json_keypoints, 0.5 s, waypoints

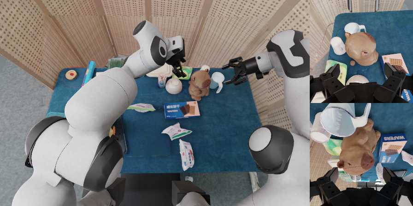R 675 -399 213, 0 70 -71, -100 -2 -1, 85. L 683 -170 250, 2 -66 -75, -100 -2 -1, 85. Camera 236 -32 880, 36 1 -93, 5 -100 1
{"right": {"points": [675.7, -482.7, 298.1, 727.9, -397.7, 213.2, 623.0, -399.3, 211.9]}, "left": {"points": [680.9, -91.2, 340.2, 630.2, -171.2, 249.6, 735.2, -169.4, 250.2]}}

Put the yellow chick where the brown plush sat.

{"right": {"points": [658.1, -508.6, 319.1, 709.2, -424.9, 232.3, 604.2, -426.0, 232.8]}, "left": {"points": [572.6, 38.3, 367.3, 523.0, -20.8, 261.5, 627.3, -9.7, 258.4]}}
